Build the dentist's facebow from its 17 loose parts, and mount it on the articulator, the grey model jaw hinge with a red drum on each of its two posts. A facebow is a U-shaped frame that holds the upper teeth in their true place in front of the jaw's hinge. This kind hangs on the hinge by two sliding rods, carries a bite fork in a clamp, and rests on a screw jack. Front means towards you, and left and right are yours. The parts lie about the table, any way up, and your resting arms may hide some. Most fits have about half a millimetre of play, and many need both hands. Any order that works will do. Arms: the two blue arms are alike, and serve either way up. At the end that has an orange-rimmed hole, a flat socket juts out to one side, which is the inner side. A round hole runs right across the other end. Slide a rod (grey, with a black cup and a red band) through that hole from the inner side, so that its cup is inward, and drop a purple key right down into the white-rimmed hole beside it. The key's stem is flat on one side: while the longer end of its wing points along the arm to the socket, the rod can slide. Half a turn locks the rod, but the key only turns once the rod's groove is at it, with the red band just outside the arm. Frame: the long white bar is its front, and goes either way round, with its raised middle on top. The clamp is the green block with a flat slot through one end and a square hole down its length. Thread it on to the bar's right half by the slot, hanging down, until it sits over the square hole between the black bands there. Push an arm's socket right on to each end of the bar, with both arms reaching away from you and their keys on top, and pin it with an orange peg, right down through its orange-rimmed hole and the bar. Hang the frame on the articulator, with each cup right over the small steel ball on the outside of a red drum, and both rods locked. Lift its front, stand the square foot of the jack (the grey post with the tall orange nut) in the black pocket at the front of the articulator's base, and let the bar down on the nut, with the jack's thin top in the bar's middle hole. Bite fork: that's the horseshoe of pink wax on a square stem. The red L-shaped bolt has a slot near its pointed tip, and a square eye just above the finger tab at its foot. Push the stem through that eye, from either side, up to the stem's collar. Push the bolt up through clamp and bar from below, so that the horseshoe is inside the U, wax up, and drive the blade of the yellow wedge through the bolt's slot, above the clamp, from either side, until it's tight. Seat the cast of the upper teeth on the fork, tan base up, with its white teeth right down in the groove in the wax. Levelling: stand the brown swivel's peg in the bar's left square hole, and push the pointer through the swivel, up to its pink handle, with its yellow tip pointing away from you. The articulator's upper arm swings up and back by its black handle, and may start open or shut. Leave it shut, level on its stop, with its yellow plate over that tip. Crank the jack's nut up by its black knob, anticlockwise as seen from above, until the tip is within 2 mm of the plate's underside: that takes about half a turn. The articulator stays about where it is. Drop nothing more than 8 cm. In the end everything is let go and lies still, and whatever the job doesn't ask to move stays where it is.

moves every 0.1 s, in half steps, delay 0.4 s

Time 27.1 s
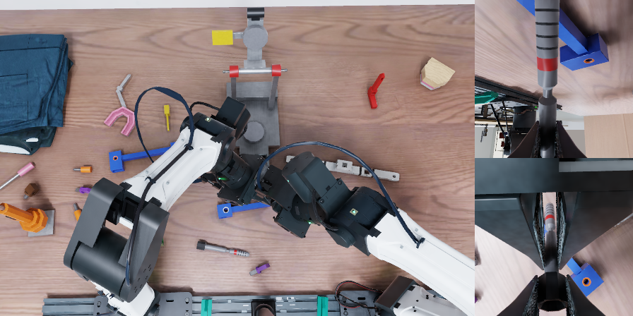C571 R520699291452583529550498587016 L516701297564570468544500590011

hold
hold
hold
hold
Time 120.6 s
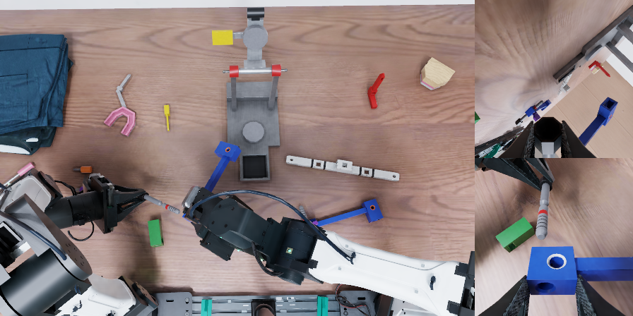C571 R482692283431561538548501588031 L450704301580548536504436577017

R500490498
R500490498
R500490498
R498490498
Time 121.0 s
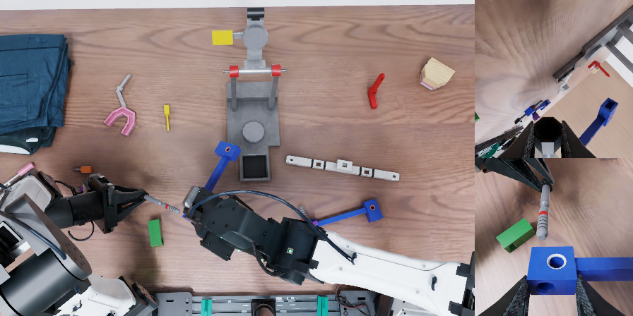C571 R482692283431561538548501588031 L450704301580548536504436577017

R500492500
hold
hold
hold
L512494500504502503490
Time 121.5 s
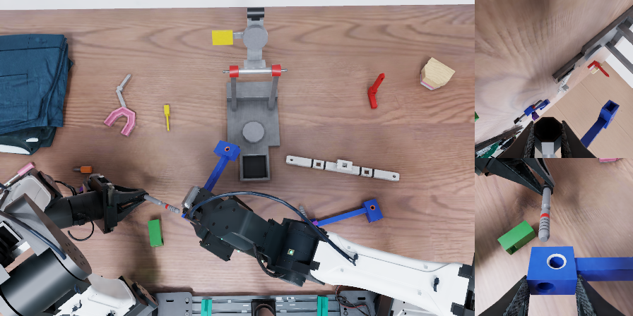C571 R482691283430560538548500588031 L450704301580548536503436577017

L524488502508504503490
L527486499508504503490
L528486493506504503490
L524492490
L520496489
L518498491
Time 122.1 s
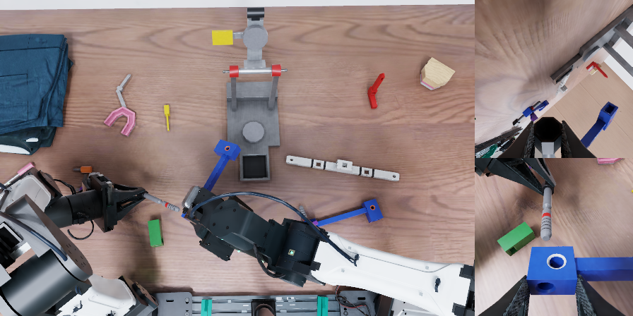C571 R482690283430560539549500587031 L451702302579548537504435576017

L516498493
L512502492502502500490
L508508491500500498490
L508508491
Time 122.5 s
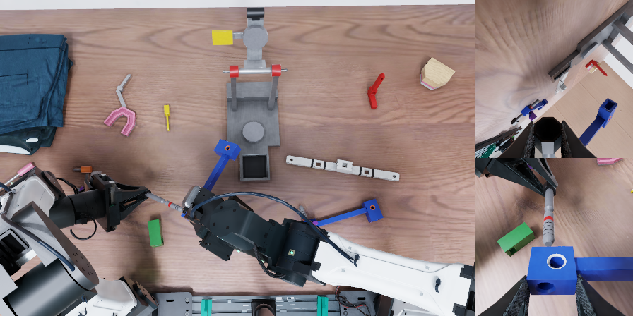C571 R482690283430559539549500587031 L452701302579548538503435576017

L510508492
L510508492
L510508492
L510508490
L510508490
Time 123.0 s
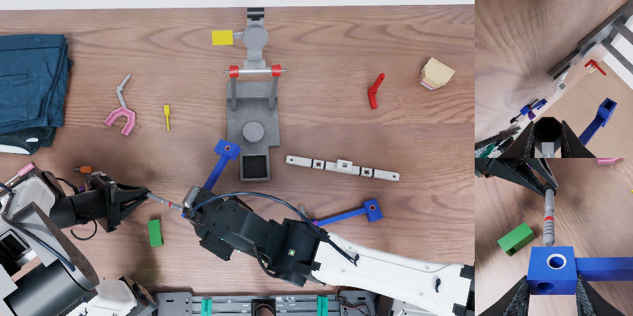C571 R482690283430559539549500587031 L452701302579548538503435576017

L510508492
L510508492
L510508492
L510508490
L510508492
L509506494
L507504495
L507504493
L507504493
L507504495
L507504495
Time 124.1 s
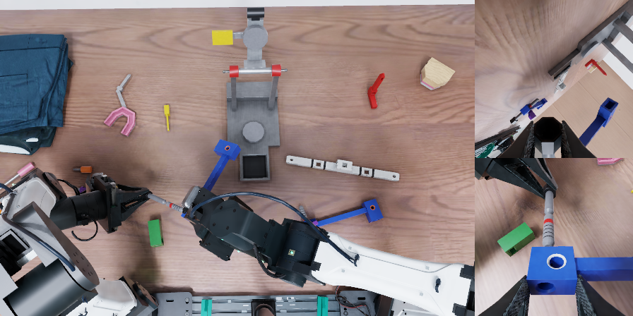C571 R482690283430559539549500587031 L452702301580547538502435576017

L507504495
L507504493
L507504495
L505504495
L505502497
L505502497
L505502497
L505502497
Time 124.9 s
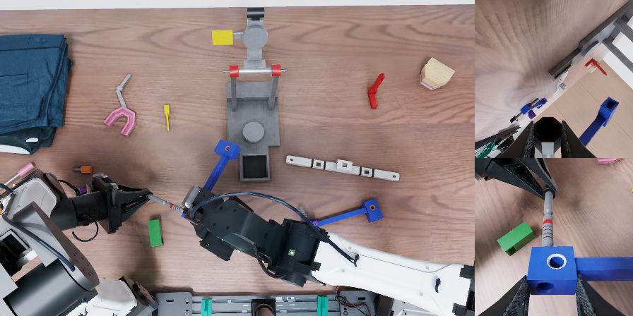C571 R482690283430560539549500587031 L453702301580547537502436577017

L505502497
L502502498
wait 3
L510492500504504503490
L520484500505508505490
L521482498505506505490
